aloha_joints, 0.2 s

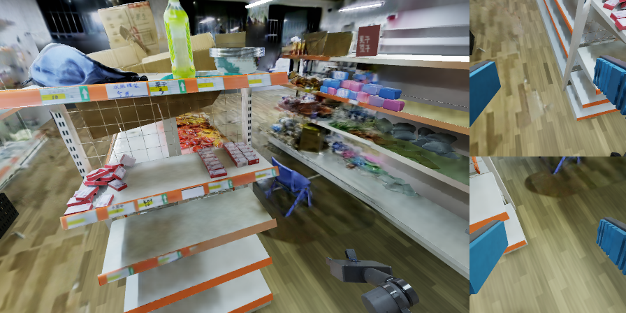R joints 113 -88 73 76 -7 -55 -157, 505 -383 -236, 71 -3 -70, -5 -100 -2, 74. L joints -118 -38 28 -111 -55 124 15, 303 728 146, 80 13 -59, 16 -99 0, 74. Torso joints 111. Base. Head 0 28. Camera 51 5 464, 88 -2 -48, -3 -100 -1
[-2.053, -0.665, 0.488, -1.942, -0.955, 2.164, 0.270, 1.00, 1.969, -1.538, 1.280, 1.331, -0.129, -0.955, -2.733, 1.00, 0.111, 0.000, 0.000, 0.000, 0.000, 0.492]

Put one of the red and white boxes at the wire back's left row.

[-2.053, -0.665, 0.488, -1.942, -0.955, 2.164, 0.270, 1.00, 1.969, -1.538, 1.280, 1.331, -0.129, -0.955, -2.733, 1.00, 0.111, 0.006, -0.007, -0.014, 0.000, 0.492]
